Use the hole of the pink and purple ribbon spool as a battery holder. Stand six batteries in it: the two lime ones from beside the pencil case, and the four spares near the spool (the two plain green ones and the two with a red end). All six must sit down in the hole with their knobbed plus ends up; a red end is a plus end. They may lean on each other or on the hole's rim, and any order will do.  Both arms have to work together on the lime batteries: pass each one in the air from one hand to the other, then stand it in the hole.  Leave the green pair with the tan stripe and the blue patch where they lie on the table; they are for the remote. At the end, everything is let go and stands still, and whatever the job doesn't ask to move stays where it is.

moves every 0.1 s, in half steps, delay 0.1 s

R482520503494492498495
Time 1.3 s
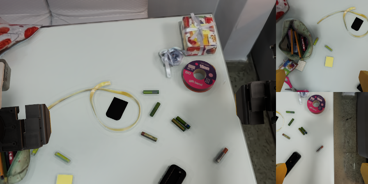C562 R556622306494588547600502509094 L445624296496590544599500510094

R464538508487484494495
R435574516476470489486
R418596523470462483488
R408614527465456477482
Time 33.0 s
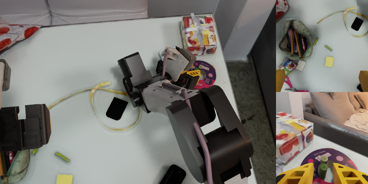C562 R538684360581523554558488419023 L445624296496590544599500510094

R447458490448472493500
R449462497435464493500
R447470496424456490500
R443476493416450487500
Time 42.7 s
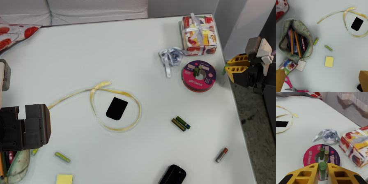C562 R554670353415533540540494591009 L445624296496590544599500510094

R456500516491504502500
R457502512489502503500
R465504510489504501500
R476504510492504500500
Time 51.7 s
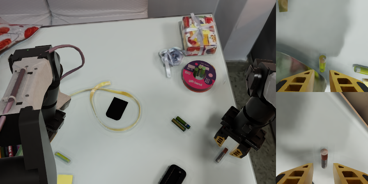C562 R553691306476594477575503434024 L437690313473591470592515463018

hold
R499496502
R499496502
R499496502
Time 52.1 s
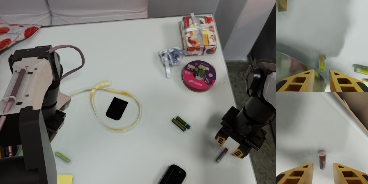C562 R554691306477594476575501434024 L437690313473591470592515463018

R499496502
R499496502
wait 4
R498508499 L496510499
R498514499498500501500 L494516498496500499500
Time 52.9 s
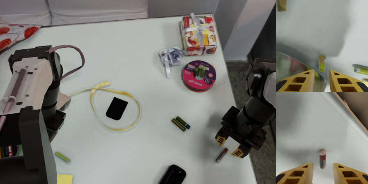C562 R554691306478595477575502434024 L437690313473591470592515463018

R497518495493498502500 L491518495
R498522493491498502500 L489516497496498499500
R499528496491498502500 L490512499
R499532498491498502500 L491512502
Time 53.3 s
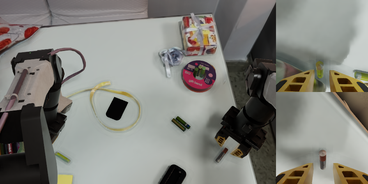C562 R554691306478595477575502434024 L437693312473591467592514462018

R499538498491498502500 L491514502498498499500
R497532495491498502500 L492510500
R498526493491498502500 L492506500
R498522491491500502500 L491500503
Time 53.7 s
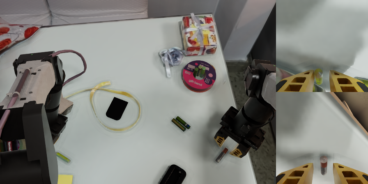C562 R554693307478595477575502434024 L437696312473590466591513462018

R498522491491500502500 L491498503
R498522491491500502500 L491498502
R498522491491500502500 L491498503
R498518493493500502500 L491498503
R499510496 L493498504
